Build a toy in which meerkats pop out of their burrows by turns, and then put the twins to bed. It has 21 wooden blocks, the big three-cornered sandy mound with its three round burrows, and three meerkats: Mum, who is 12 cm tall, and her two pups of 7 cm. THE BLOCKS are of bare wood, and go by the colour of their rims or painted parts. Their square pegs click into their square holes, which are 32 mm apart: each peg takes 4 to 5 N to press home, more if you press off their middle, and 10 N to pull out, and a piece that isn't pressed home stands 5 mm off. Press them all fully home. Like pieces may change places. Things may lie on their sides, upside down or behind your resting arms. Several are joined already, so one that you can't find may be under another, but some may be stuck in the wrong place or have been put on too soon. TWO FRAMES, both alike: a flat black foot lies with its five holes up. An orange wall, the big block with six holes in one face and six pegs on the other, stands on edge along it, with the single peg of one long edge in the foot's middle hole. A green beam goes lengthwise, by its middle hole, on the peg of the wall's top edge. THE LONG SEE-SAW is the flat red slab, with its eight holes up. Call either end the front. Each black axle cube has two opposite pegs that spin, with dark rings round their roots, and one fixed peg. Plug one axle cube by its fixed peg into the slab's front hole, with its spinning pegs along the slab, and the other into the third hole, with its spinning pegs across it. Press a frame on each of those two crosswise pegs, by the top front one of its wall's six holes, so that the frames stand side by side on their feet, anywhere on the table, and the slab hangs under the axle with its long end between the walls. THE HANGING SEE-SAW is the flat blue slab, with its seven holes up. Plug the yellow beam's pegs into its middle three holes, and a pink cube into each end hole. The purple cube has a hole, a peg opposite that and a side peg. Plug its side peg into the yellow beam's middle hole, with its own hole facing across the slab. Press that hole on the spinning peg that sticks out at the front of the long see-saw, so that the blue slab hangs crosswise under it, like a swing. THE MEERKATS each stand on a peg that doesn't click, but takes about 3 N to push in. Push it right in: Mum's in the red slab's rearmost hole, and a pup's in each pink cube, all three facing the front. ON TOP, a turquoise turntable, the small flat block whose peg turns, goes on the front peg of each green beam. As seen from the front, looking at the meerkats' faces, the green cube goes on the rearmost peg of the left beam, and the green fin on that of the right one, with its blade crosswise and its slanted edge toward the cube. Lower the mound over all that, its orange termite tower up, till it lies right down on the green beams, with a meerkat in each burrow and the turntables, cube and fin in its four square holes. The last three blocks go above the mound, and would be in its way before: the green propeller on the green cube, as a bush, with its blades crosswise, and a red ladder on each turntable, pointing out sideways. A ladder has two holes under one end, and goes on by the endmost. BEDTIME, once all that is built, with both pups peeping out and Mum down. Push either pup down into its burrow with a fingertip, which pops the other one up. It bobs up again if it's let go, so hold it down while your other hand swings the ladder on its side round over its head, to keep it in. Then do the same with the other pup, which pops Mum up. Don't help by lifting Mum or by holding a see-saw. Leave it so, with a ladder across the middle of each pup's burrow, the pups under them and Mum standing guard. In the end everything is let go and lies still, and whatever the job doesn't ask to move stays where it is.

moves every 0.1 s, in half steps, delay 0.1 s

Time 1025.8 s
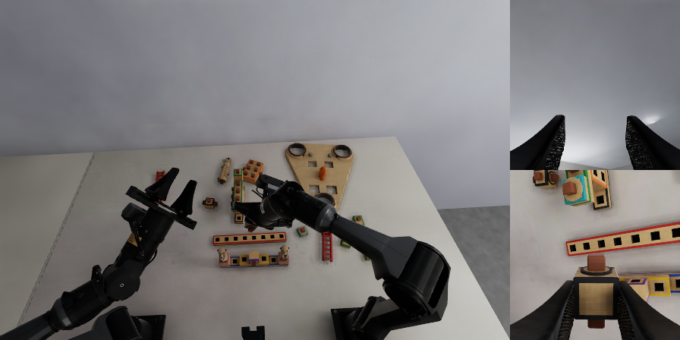C553 R497675338466591526592538488031 L463614335543475587447415502046

R516580522503488468490 L500490497
R512568518504490474490 L500490497
R516570519504488471490 L498490496
R518572520504486471490 L497490498
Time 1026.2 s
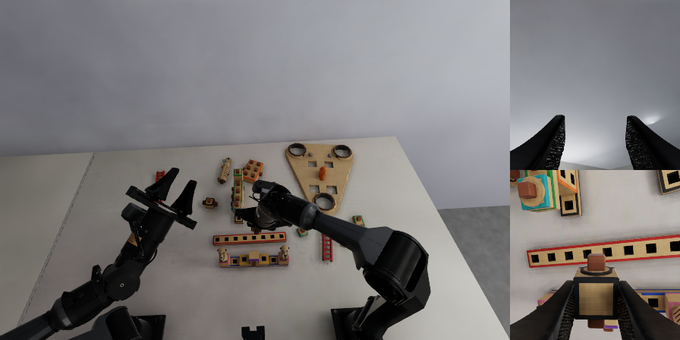C553 R500687341481595526597522493031 L463614335543475587447415502046

R516562516503488475490 L497490498
R513556512502488477490 L500490497
R511550508501490481490 L500490497
R510548507502490484490 L500490497
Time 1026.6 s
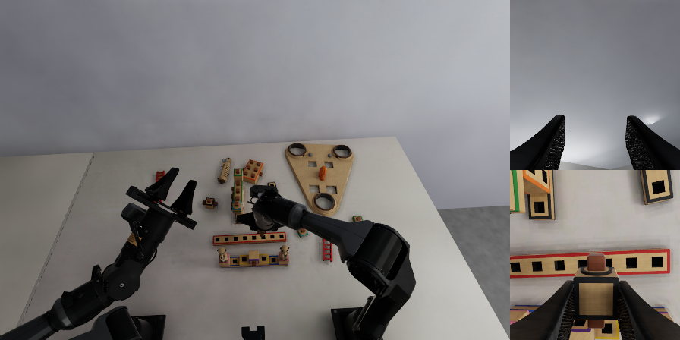C553 R503696344492596526600508499031 L463614335543475587447415502046

R508544506502492487490 L498490496
R505536504501492488490 L498490496
R502532501501494491490 L497490498
R500528500501496496490 L497490498
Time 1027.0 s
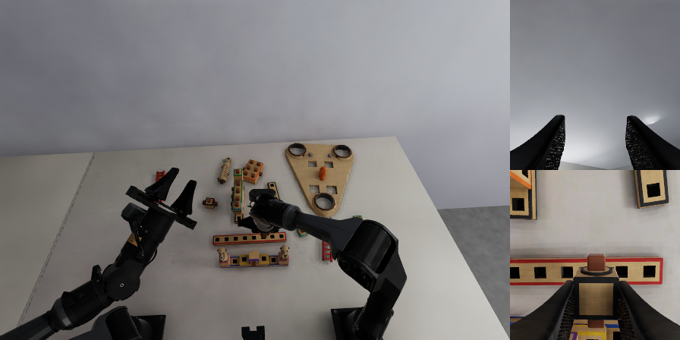C553 R505701345498597526600501503031 L463614335543475587447415502046

R498526499 L497490498
R498526499 L500490497
R498526499 L500490497
R498522499 L500490497
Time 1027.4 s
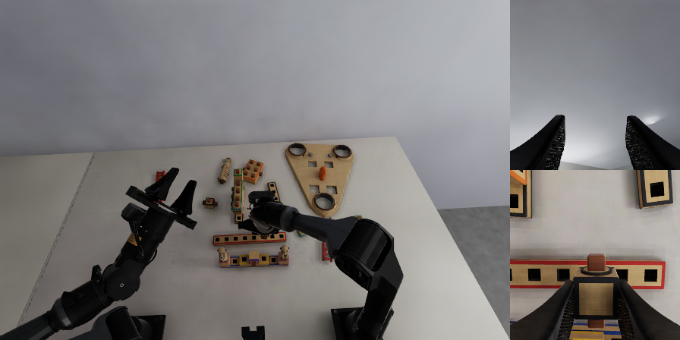C553 R505704345499597526600500505031 L462614335543475587447415502046

R498518499 L500490497
R498512499 L500490497
R498510499 L500490497
R500510497 L500490497
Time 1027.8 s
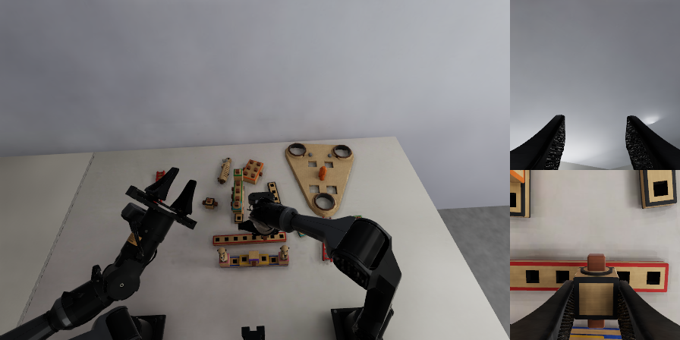C553 R505706345499597526600500505031 L462614335543475587447415501046

R500510497 L500494497
R500510497 L498496499
R500510497
R500508497
